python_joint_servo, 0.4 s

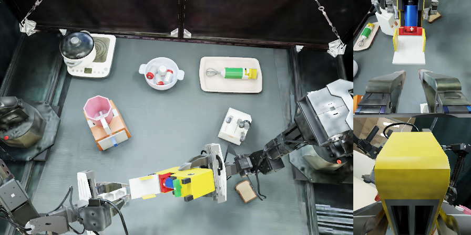R joints 19 26 53 -1 -94 154, -153 -43 168, -33 91 25, 88 21 42, 48. L joints -53 10 23 65 69 -87, -190 98 162, 44 -73 -52, -88 -23 -42, 19. Camera -305 -25 877, 41 1 -91, 7 -100 2
right.servo_j([0.326, 0.447, 0.926, -0.012, -1.642, 2.693])
right.gripper.move(0.048)
left.servo_j([-0.934, 0.171, 0.395, 1.127, 1.201, -1.520])
left.gripper.move(0.019)

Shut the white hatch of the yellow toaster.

right.gripper.move(0.004)
left.servo_j([-0.906, 0.140, 0.302, 1.111, 1.205, -1.407])
left.gripper.move(0.018)
